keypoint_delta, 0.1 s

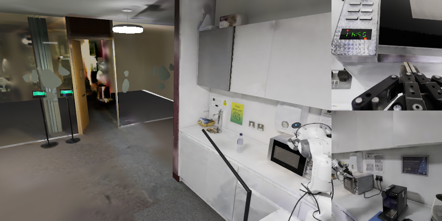R 1216 784 1570, 58 74 34, -51 0 86, 0. Camera 1060, 0 27 96, 100 0 0

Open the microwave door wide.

R492517499500501498495501505
